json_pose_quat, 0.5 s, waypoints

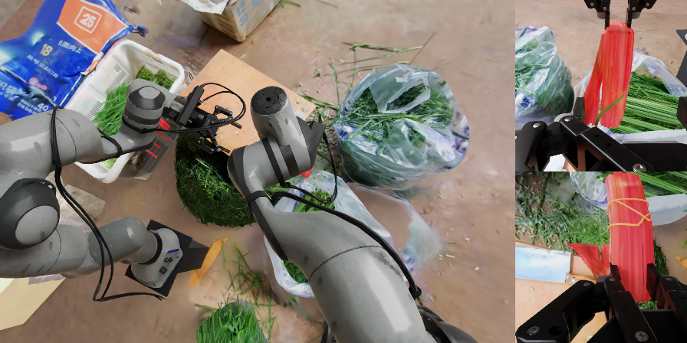R 436 17 656, 0 0 -100, -100 6 0, 28. L 442 180 656, -4 -92 -40, -100 5 0, 85. Camera 213 -133 1444, 19 25 -95, 37 -91 -17
{"right": {"position": [0.436, 0.017, 0.656], "rotation": [0.002, 0.685, -0.728, -0.001], "gripper": 0.028}, "left": {"position": [0.442, 0.180, 0.656], "rotation": [0.396, 0.578, -0.605, 0.378], "gripper": 0.085}}

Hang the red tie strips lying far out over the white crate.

{"right": {"position": [0.437, 0.029, 0.656], "rotation": [0.001, 0.694, -0.720, -0.001], "gripper": 0.000}, "left": {"position": [0.442, 0.167, 0.653], "rotation": [0.403, 0.574, -0.596, 0.392]}}
